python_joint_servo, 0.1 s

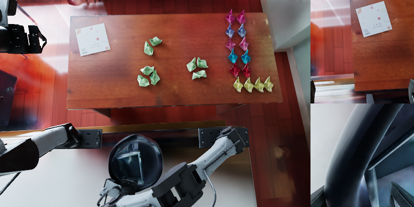R joints 119 150 110 -53 4 44, -213 99 -29, 9 -1 -100, 96 -26 9, 60. L joints 13 76 97 -83 6 12, 274 353 380, 47 0 -88, -1 -100 0, 98. Camera 2 3 867, 18 -3 -98, -1 -100 3
right.servo_j([2.076, 2.625, 1.916, -0.920, 0.076, 0.771])
right.gripper.move(0.060)
left.servo_j([0.219, 1.333, 1.693, -1.454, 0.103, 0.206])
left.gripper.move(0.098)

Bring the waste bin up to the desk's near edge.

right.gripper.move(0.056)
